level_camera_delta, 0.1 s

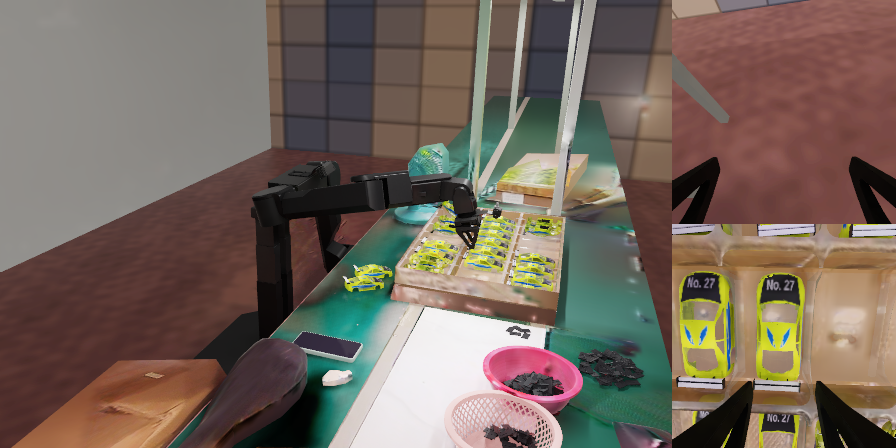R 420 677 1693, 24 97 -6, -34 2 -94, 47. L 431 1043 2077, 82 53 -23, -34 12 -93, 99. Base. Camera 815, 0 34 94, 100 0 0

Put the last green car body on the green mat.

R509504496500501501502 L500500500 B500500500
